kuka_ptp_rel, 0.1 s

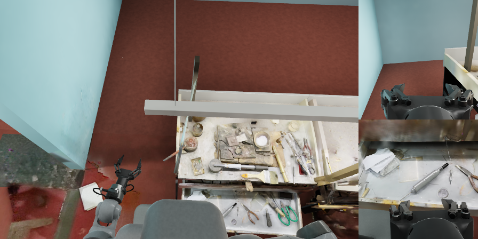R joints -37 20 -104 112 53 46 59, 102 -307 -123, 61 7 -79, 9 -100 -2, 70. L joints 98 -73 -34 -129 -12 18 2, 417 210 142, 95 -16 -28, -17 -98 -1, 89. Camera 41 -25 1294, 46 0 -89, 3 -100 1

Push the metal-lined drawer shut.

R: PTP_REL {A1 -5.98, A2 -0.30, A3 6.26, A4 -1.31, A5 -0.94, A6 -0.08, A7 -1.32}
R: GRIP(71.5)
